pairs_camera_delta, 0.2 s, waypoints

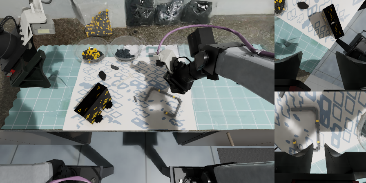R 147 -16 544, -40 19 90, 50 -78 39, 28. L -262 -54 378, 43 20 88, 53 73 -43, 86. Camera 550, -1 -46 -89

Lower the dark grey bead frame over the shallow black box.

R: position x=-4 y=+6 z=+5 rotation rx=-0.6 ry=-1.9 rz=-1.6 grip=+1 | L: position x=-3 y=-2 z=-8 rotation rx=+2.0 ry=-0.2 rz=-0.3 grip=+1
